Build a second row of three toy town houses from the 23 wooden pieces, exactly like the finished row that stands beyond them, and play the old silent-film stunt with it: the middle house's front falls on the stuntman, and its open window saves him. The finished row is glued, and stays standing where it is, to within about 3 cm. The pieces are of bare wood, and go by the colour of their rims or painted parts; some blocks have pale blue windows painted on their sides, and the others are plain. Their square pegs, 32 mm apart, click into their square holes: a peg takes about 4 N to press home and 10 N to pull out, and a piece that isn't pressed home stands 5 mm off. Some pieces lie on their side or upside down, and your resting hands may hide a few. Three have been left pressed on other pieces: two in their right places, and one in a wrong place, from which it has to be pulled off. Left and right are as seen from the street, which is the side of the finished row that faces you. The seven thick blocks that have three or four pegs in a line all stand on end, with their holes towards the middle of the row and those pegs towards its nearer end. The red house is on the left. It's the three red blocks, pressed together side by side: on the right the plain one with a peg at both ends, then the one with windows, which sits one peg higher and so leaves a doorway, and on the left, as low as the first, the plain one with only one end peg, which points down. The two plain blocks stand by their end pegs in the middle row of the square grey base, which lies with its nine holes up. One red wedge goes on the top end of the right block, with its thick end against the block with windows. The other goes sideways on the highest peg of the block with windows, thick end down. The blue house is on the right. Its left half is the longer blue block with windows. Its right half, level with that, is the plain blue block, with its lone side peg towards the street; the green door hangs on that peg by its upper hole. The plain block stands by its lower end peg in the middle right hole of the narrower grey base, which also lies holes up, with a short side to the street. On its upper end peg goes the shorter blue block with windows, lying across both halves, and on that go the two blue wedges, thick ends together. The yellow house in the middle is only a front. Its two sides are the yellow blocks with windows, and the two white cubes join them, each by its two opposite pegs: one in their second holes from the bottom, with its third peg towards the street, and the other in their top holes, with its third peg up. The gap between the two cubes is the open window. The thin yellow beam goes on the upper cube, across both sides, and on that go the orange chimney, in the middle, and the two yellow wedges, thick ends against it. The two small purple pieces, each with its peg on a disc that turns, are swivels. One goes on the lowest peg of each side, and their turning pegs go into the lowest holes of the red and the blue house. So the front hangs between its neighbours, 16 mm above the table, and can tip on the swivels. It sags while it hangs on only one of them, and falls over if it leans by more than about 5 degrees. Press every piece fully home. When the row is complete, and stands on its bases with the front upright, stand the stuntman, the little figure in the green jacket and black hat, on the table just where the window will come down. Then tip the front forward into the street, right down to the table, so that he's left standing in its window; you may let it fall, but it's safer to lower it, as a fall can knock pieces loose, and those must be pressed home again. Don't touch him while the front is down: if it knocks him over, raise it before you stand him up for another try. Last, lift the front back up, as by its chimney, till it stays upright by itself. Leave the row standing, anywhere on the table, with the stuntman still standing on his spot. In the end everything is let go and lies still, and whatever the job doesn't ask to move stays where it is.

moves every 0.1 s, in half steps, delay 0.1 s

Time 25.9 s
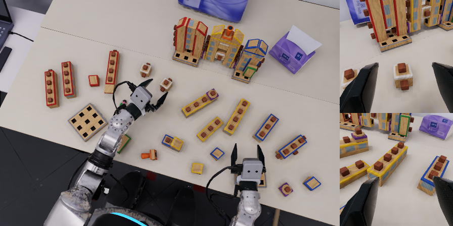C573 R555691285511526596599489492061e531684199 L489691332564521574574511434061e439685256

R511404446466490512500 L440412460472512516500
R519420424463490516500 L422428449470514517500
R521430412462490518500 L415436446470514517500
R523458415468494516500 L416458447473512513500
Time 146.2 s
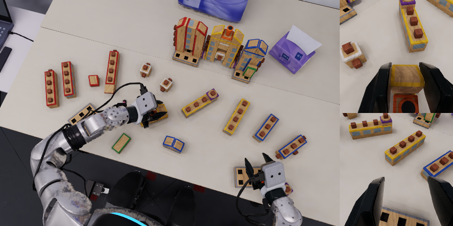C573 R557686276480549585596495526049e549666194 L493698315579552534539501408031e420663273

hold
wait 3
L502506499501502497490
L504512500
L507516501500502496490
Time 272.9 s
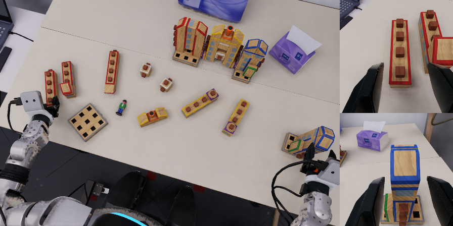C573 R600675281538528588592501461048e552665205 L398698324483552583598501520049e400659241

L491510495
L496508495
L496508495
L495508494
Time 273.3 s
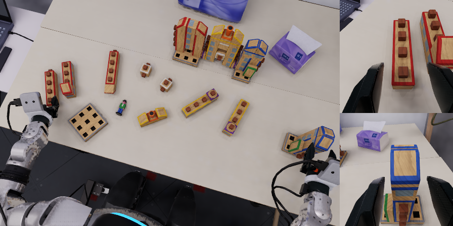C573 R600675281538528588592501461048e552665205 L397699324483551584598501519049e400660241

L495508494
L496506495
L496506495
L498504496
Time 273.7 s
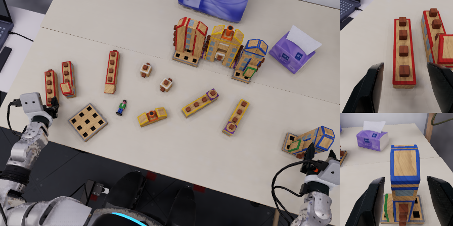C573 R600675281538528588592501461048e552665205 L397699324482551584598501520049e400660241

hold
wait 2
L498516519503500501500
L496532538
L491544545
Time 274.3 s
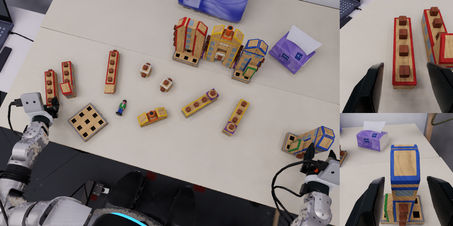C573 R600675281538528588592501461048e552665205 L397701326483551584598501520049e401661242

L486550540499500503500
L487544529
L489536523
L495520512499500503460
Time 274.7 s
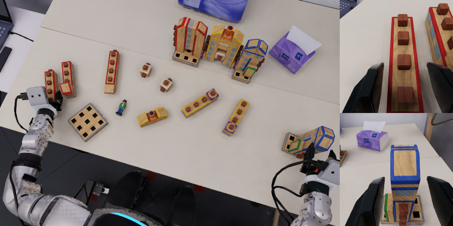C573 R600675281538528588592501461048e552665205 L396708333482550585598501520049e406666250

L496510506500500500460
L501502502500500500466
L501500502500500500469
L503500501500500500469
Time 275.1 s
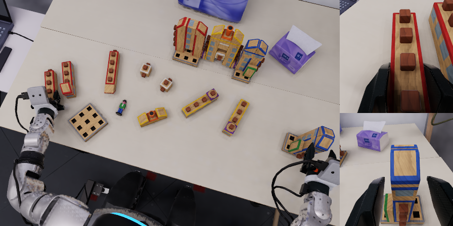C573 R600675281538528588592501461048e552665205 L395710334482550585598501520031e407667251

L503500501500500500469
L503492501
L503484501
L504472503
L502458504
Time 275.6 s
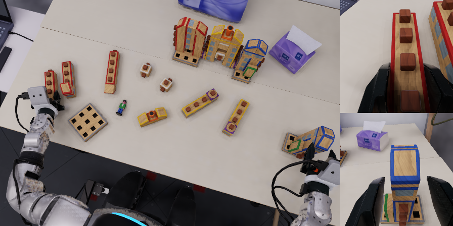C573 R600675281538528588592501461048e552665205 L395709333482551584598503520031e406666251

L518430518
L536408532
L562400550
L578406560
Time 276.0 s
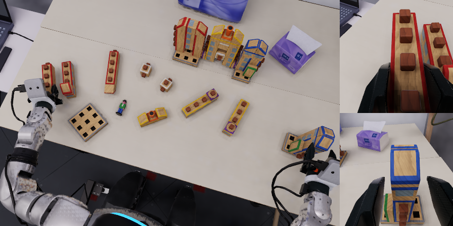C573 R600675281538528588592501461048e552665205 L398698337481550584598503520031e405662253

L577440558
L565476546
L549498536
L536502529
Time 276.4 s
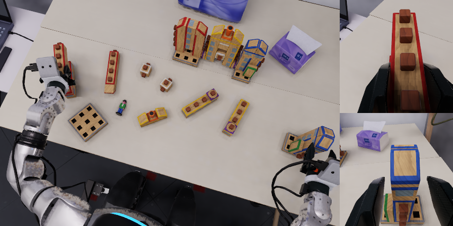C573 R600675281538528588592501461048e552665205 L412688347483549585598500519031e409660263

L520500519
L512506516
L510510515
L509510518
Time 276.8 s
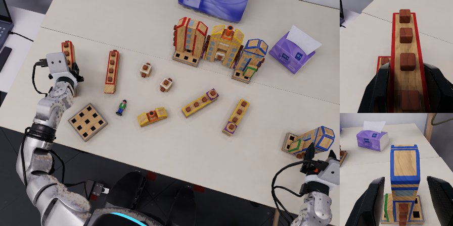C573 R600675281538528588592501461048e552665205 L416690350482551584598502520031e413662267

L508504516
L508502516
L508500516
L508500516
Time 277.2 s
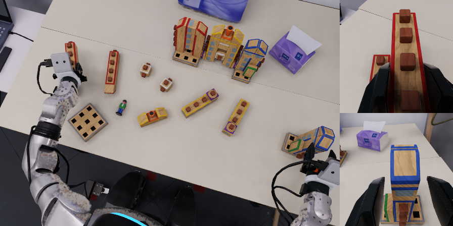C573 R600675281538528588592501461048e552665205 L417693352482552584598502520031e415663269

L509500513
L508496512
L505490511
L504486509
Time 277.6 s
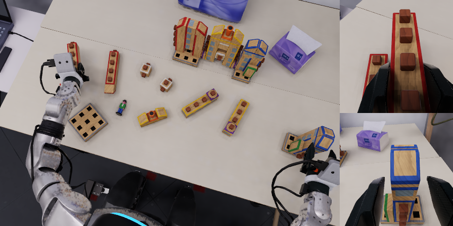C573 R600675281538528588592501461048e552665205 L418696353481552584598502521031e417664270

L504486509
L506486508
L506486508
L504488505
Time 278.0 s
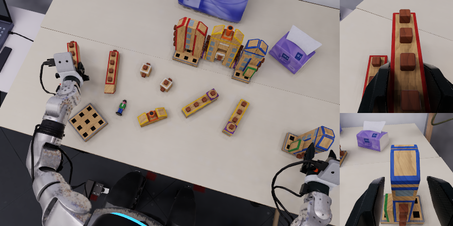C573 R600675281538528588592501461048e552665205 L418695353481551584598502520031e417664270

L502492504
L502494504
L501494502
hold
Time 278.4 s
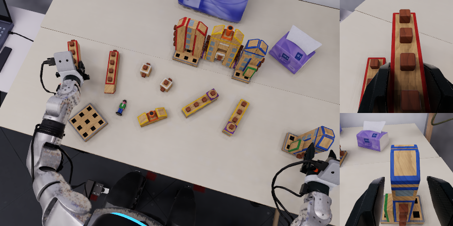C573 R600675281538528588592501461048e552665205 L419694354482550585598501520031e417663270

hold
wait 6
L480508496
L465512493
L459512493
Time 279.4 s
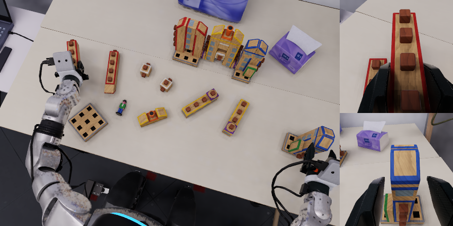C573 R600675281538528588592501461048e552665205 L417694353482550585598502520031e417663270

L464508495
L477504498
L479504497
L479504497
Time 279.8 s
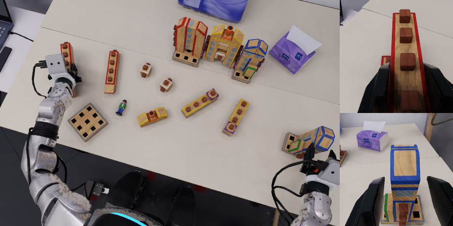C573 R600675281538528588592501461048e552665205 L412696352483550585598501520031e415663268

L476506496
L479506497
L479504497
L479504497
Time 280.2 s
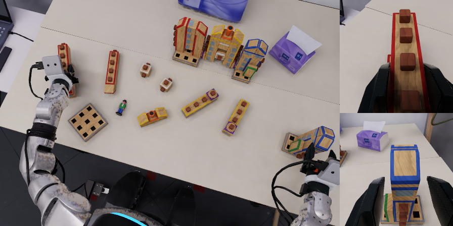C573 R600675281538528588592501461048e552665205 L409697352483550585598501519031e414663268

L483504497
L488502499
L493500499
L493500499
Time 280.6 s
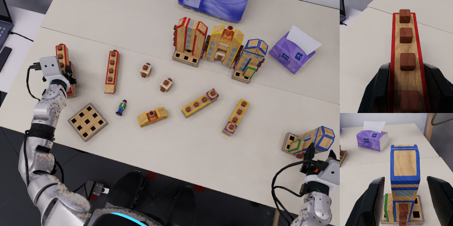C573 R600675281538528588592501461048e552665205 L408697351483550585598501520031e414662267

L493500499
L496502500
L496500500
hold
hold
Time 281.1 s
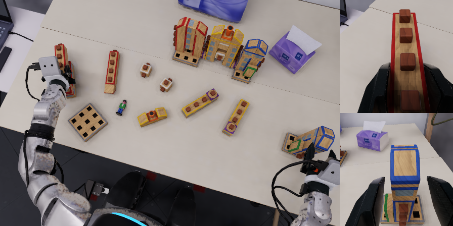C573 R600675281538528588592501461048e552665205 L407697351482550585598501520031e413662267

hold
L499504498
L500506496
L500506496
L505506496
L508506498
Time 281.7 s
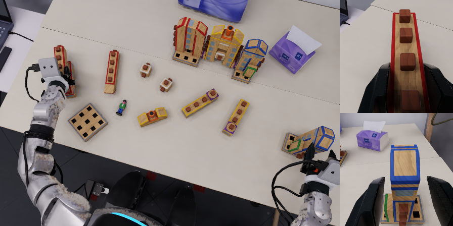C573 R600675281538528588592501461048e552665205 L406698351481550585598502520031e413663267

L507508496
L505510497500500500490
L505510497
L506510499
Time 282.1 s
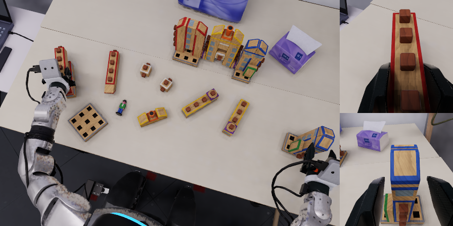C573 R600675281538528588592501461048e552665205 L406699350481550585598502520031e413663266

L504510500
L504510498
L504510498
L505510497
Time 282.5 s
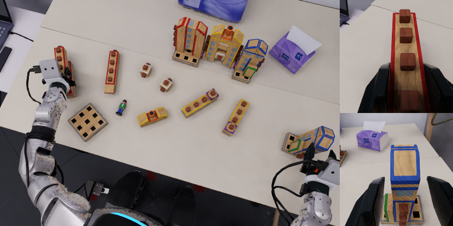C573 R600675281538528588592501461048e552665205 L406699350481549585598502521031e413664266

L505510497
L507510496
L505510497
L505510497
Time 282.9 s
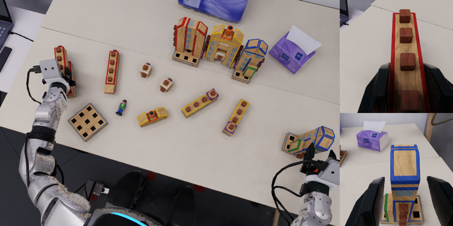C573 R600675281538528588592501461048e552665205 L406699351481548585598502521031e413664266

L505510496
L503510496
L503508496
L501502497
L499496498
L498490501500500500490
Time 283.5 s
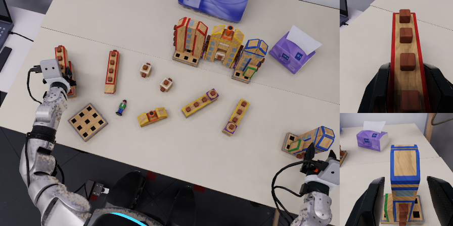C573 R601675281538528588592501461048e552665205 L407699351481549585598502521031e414664266

L499486503
L500484504500500500490
L502486504
L500488504
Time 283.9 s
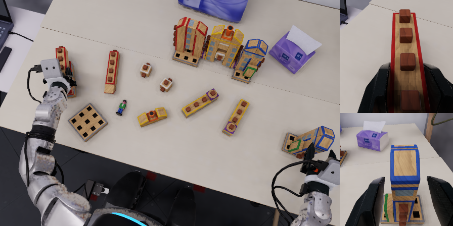C573 R601675281538528588592501461048e552665205 L407699350481550584598503520031e413663266

L499490503
L497488504506498499490
L496486506508498498490
L498486505508498498490
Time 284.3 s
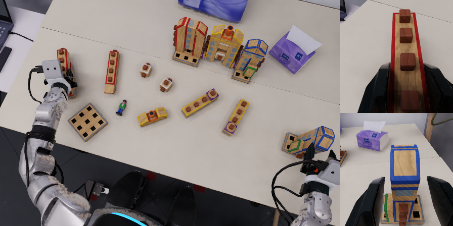C573 R601675281538528588592501461048e552665205 L408700350482552583598504519031e413663266

L496490506506498499490
L496492506
L495494504
L497498504502498499490
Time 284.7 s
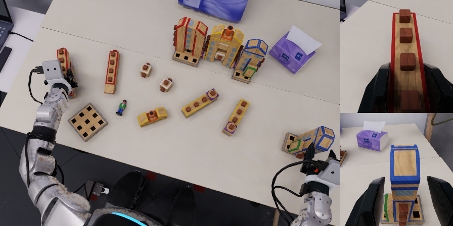C573 R601675281538528588592501461048e552665205 L408700350482551584598503520031e414664266

L497496504
L496496502
L496496502
L496496502
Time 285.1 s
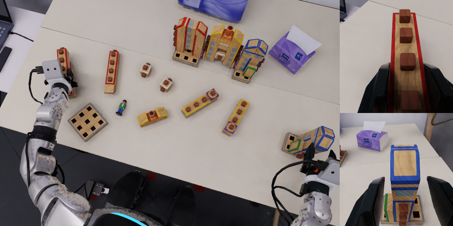C573 R601675281538528588592501461048e552665205 L408701350481551584598502520031e414664266

L496496502
L496496502
L496496502
L496496502
L496504497
L497510495497500499490
L498516492496500500490
L498524487491500500490
L500530487491500500490
L501536484489500501490
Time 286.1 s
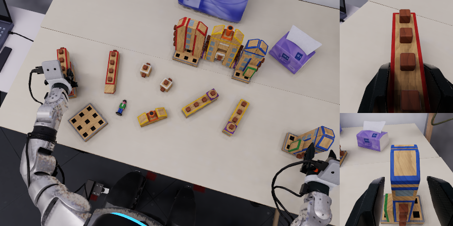C573 R601675281538528588592501461048e552665205 L408701350482550585598502520031e414664266

L501542479488500499490
L503542479487500500490
L504548476484500499490
L502554472482500500490
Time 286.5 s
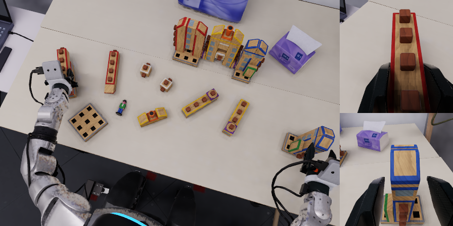C573 R601675281538528588592501461048e552665205 L408701350481550585598502520031e414664266

L503560470481500498490
L504564467479502499490
L503566465479502499490
L504570462478502500490
